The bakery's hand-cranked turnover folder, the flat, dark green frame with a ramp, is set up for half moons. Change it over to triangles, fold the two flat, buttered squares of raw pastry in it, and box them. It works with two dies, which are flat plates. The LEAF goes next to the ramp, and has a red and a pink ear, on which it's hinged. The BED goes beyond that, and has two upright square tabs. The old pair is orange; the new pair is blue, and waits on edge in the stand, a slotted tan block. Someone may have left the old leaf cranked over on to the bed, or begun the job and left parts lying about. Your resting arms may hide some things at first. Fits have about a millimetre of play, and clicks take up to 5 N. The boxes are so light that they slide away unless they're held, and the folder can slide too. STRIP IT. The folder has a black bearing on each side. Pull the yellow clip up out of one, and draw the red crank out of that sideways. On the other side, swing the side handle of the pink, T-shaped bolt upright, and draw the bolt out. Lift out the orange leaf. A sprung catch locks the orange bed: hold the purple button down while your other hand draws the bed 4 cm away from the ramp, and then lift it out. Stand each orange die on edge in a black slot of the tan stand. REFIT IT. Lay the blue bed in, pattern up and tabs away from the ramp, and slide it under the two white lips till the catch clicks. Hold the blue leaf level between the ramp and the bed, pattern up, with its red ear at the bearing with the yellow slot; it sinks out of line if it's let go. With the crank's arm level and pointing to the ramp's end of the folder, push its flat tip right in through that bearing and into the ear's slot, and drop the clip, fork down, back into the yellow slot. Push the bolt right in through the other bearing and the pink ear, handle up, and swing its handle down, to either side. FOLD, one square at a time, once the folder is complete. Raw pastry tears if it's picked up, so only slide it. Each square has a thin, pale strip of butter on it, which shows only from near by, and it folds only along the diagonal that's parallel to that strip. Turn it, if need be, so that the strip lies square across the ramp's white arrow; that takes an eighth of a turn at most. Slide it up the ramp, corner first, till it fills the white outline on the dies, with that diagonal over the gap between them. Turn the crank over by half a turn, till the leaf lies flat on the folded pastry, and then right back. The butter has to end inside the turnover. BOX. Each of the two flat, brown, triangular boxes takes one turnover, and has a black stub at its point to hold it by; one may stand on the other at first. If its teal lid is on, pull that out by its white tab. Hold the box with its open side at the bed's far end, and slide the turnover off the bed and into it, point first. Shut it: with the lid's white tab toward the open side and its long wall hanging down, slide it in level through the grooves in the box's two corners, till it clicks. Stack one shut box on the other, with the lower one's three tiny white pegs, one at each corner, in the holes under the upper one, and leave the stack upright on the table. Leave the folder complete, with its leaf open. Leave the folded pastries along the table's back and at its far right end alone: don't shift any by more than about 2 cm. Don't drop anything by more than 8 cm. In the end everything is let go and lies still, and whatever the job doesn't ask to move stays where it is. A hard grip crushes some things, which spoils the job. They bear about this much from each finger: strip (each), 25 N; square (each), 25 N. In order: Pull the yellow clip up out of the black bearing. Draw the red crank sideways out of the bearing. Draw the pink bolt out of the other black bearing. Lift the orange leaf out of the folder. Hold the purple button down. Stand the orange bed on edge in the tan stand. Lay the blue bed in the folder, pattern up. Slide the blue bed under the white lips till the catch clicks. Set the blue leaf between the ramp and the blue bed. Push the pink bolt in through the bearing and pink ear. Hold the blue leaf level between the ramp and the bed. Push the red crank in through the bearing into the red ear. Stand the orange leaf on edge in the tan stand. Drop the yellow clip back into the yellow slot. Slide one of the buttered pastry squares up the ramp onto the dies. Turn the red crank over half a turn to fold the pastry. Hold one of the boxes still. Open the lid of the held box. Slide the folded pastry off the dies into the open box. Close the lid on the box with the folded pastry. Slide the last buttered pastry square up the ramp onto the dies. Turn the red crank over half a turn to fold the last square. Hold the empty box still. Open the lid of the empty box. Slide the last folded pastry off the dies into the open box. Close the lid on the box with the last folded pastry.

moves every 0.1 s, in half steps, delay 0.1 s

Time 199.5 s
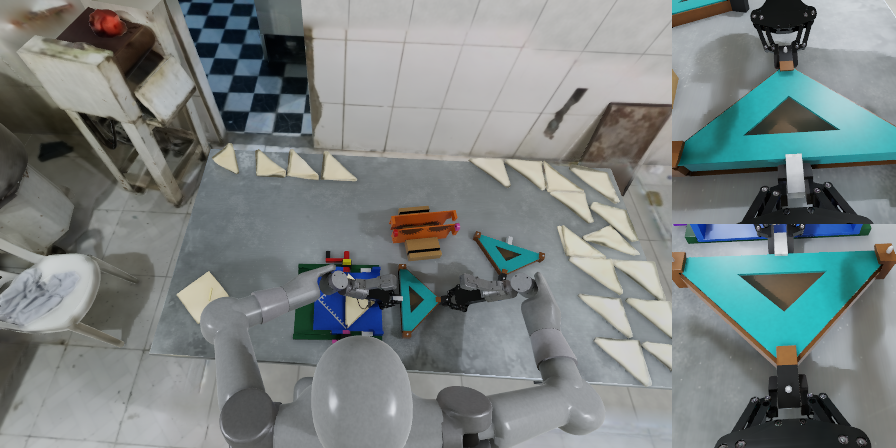C561 R595799341425567502503500600018e636728264 L555798342585553498498500400014e433735309

L476500502
R506502500 L466502503
R508502501 L460502505
L472498504
L486494501
